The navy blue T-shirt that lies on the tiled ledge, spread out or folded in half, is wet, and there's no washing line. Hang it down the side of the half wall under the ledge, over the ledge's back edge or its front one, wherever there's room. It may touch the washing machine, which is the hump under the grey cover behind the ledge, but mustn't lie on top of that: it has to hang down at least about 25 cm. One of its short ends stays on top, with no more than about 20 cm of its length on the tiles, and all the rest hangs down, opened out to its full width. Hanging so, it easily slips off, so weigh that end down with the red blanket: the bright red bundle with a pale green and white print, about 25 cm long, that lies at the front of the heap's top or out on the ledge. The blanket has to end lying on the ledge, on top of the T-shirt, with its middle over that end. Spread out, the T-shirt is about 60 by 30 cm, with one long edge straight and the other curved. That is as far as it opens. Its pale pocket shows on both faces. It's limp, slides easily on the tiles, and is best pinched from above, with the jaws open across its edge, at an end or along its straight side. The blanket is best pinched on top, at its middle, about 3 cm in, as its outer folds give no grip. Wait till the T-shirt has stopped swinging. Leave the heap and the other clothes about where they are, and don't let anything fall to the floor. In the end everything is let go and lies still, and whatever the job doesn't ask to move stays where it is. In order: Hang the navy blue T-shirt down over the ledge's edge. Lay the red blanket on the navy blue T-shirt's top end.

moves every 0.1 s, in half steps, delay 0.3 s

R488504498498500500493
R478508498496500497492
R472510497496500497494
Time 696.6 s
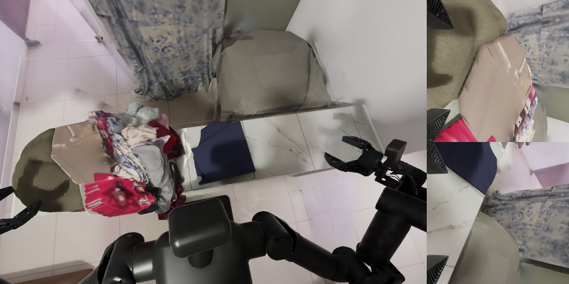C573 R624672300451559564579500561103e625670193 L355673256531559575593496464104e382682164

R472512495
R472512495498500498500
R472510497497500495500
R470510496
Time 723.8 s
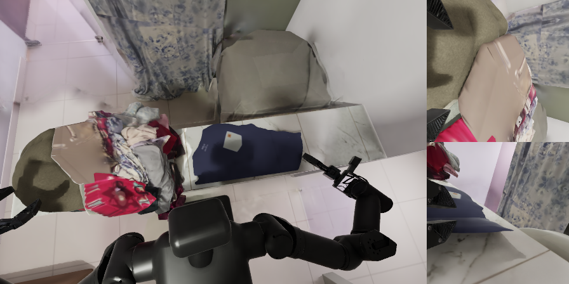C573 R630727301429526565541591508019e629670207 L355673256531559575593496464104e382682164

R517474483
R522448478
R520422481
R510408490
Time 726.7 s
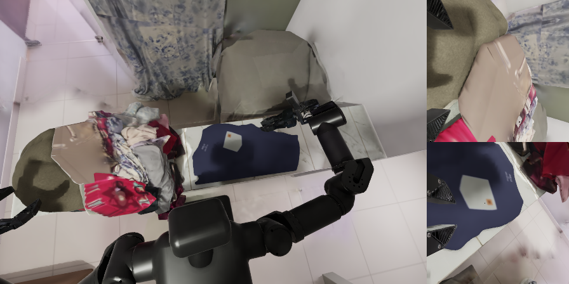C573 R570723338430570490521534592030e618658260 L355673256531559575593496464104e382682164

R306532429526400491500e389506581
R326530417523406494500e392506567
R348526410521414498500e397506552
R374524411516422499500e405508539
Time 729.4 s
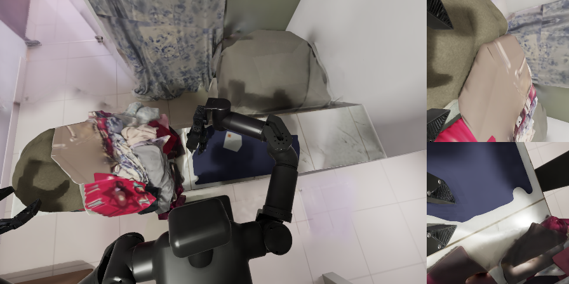C573 R490740306490591460403500526030e569662294 L355673256531559575593496464104e382682164

R500510500
R500512500
R500500500
R500500500
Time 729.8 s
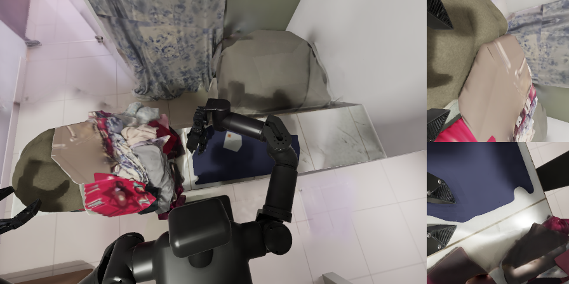C573 R490741306490591460403500526030e569662294 L355673256531559575593496464104e382682164

hold
hold
R500500500500500500470
R500500500500500500470
R500502500500500500478
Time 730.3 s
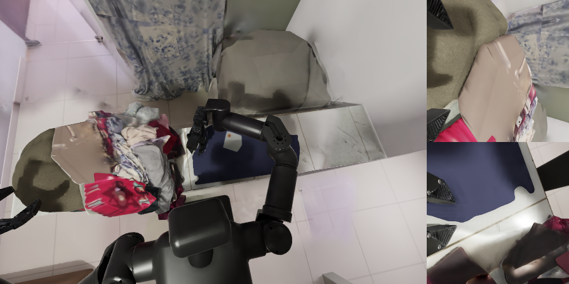C573 R490742306489591460403500526031e569663294 L355673256531559575593496464104e382682164

R506508499500500498491
R504506499500500498491
R504504501500500498492
R502504500
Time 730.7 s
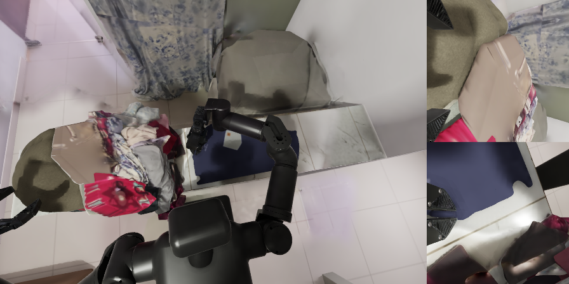C573 R489741306489591460403499526010e569662294 L355673256531559575593496464104e382682164

R502502500
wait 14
R512496500500514500492
R522492502500526500492
R524490502500522500492
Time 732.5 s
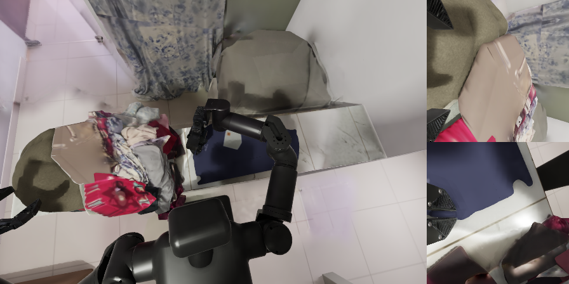C573 R490742306489591460403500526009e570662294 L355673256531559575593496464104e382682164

R522488502500522500492
R522484502500528500492
R518484503502524502492
R516482501502524502492
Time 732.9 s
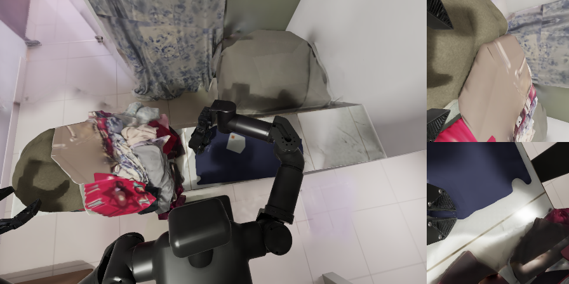C573 R493741306484591462408501540009e577661292 L355673256531559575593496464104e382682164

R520482500500528502492
R518484503502522502492
R516486501502524500492
R519486497502530500492
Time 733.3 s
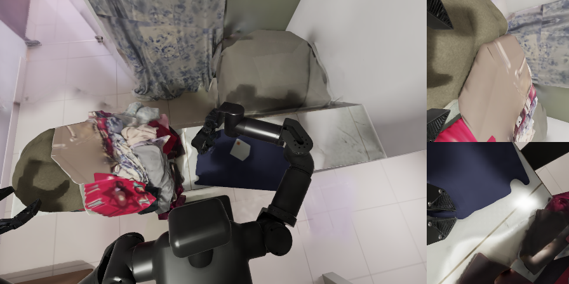C573 R497739306478591466417501556009e585658289 L355673256531559575593496464104e382682164

R516486499502522502492
R517488497500522502492
R521490496500528502492
R517490497502522502492
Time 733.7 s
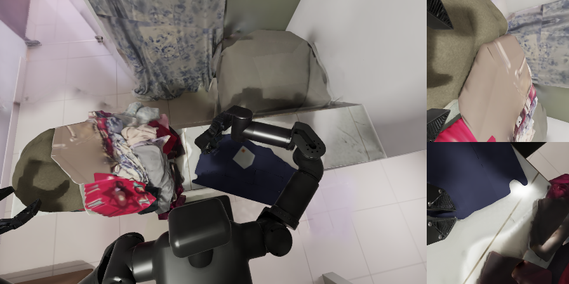C573 R501738306472591470428501570009e592656285 L355673256531559575593496464104e382682164

R515490497502522500492
R517492495502528500492
R517492497502522502492
R517490495502522502492
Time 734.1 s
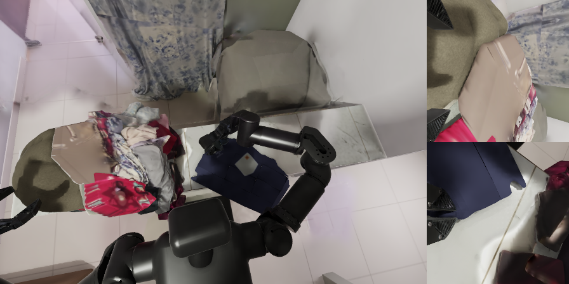C573 R506738305467591475443501582009e600656281 L355673256531559575593496464104e382682164

R521490496502528502492
R515490497502522500492
R514492499504522501492
R519490497504528503492
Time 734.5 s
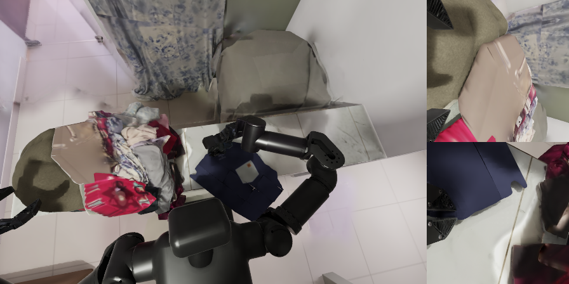C573 R509738304464591481456501590009e604655277 L355673256531559575593496464104e382682164

R517492497502522502492
R517492497502522500492
R518496493502526500492
R518496493502522502492
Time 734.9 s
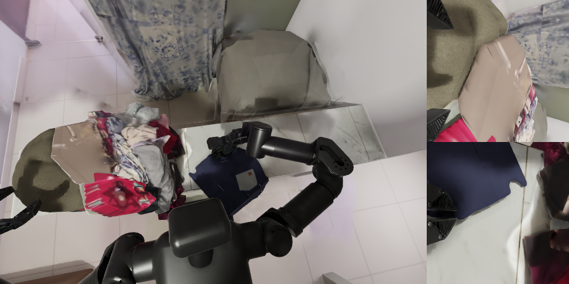C573 R514737303461591489476501597009e610655271 L355673256531559575593496464104e382682164

R514498492500520502492
R514500492500522500492
R514500492502522500492
R509498496502514500492
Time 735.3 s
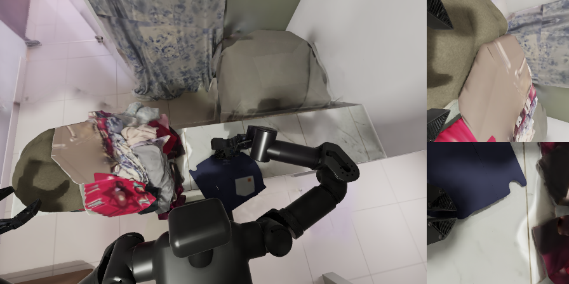C573 R518737301459591496492501600009e614656267 L355673256531559575593496464104e382682164

R509500496502512500492
R507502495502514502492
R507502493500514502492
R507502495500512500492
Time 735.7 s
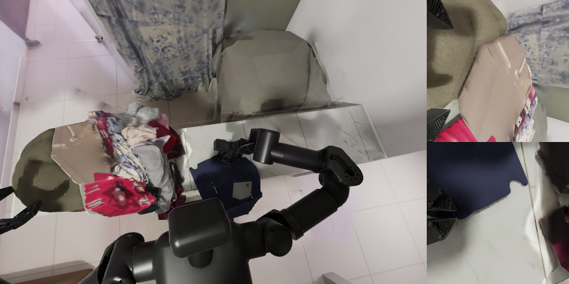C573 R521738300460591502505500600009e616656265 L355673256531559575593496464104e382682164

R505502497502510500492
R505502497502510500492
R504500499502508500492
R502498500502506500492
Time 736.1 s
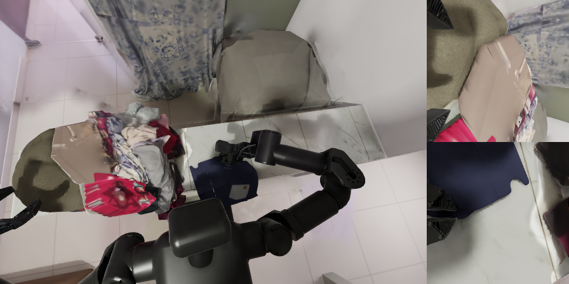C573 R522739298460591505514501599009e617657263 L355673256531559575593496464104e382682164

R502498498502506500492
R504500499502508500492
R504500499502508500492
R504500499500508500492
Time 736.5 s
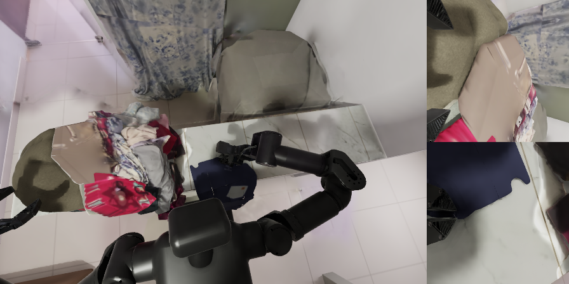C573 R523740297460591507519501598009e618657262 L355673256531559575593496464104e382682164

R504500499500508500492
R504502501502508500492
R504502501502510500492
R504502499502510500492
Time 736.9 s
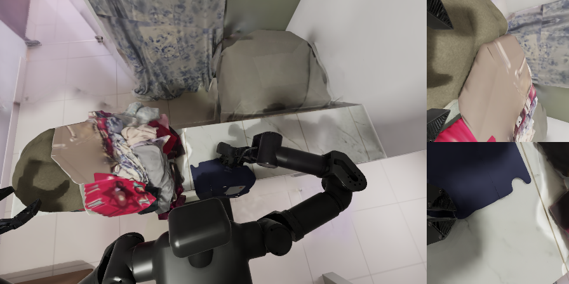C573 R524741296461591509525501597009e619658261 L355673256531559575593496464104e382682164

R504502499502506500492
hold
hold
hold
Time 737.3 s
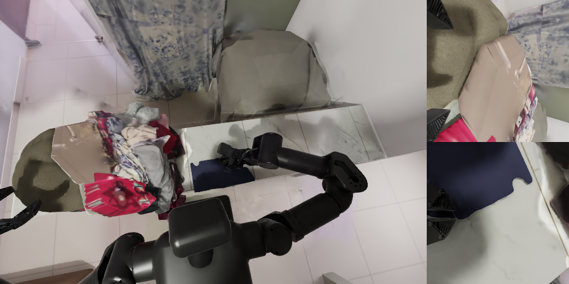C573 R525741296461591512531500595009e619658260 L355673256531559575593496464104e382682164

hold
hold
hold
hold
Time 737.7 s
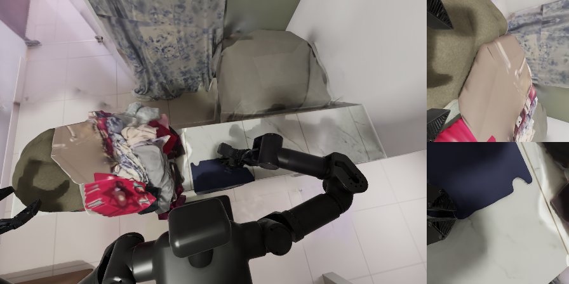C573 R525741296461591513531500595009e620658259 L355673256531559575593496464104e382682164

hold
hold
hold
hold
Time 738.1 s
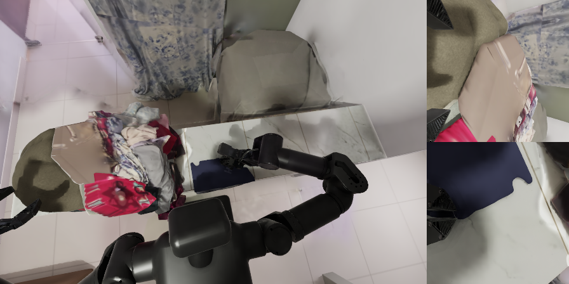C573 R525741296461591513531500595009e620658259 L355673256531559575593496464104e382682164

hold
hold
hold
hold
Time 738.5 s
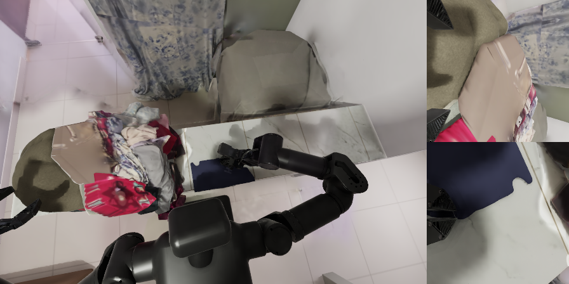C573 R525741296461591513531500595009e620658259 L355673256531559575593496464104e382682164

hold
hold
hold
hold
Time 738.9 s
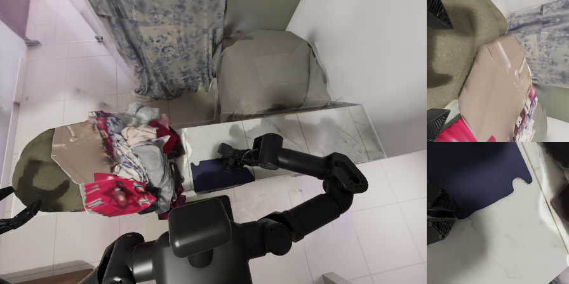C573 R525741296461591513531500595009e620658259 L355673256531559575593496464104e382682164

hold
hold
hold
hold
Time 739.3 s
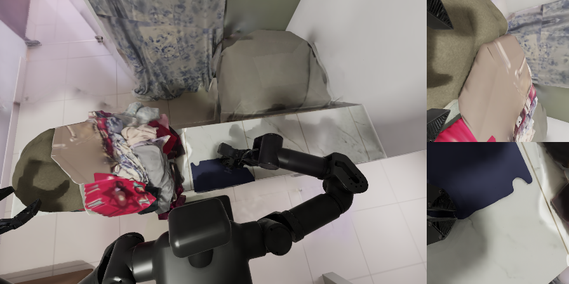C573 R525741296461591513531500595009e620658259 L355673256531559575593496464104e382682164

hold
hold
hold
hold
hold
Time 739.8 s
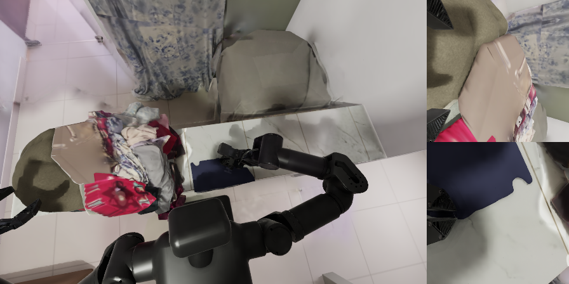C573 R525741296461591513531500595009e620658259 L355673256531559575593496464104e382682164

hold
R502498502500500500514
R501496506500500500506
R502494511500500500511
R503492515500500500506
R505480517502500500512
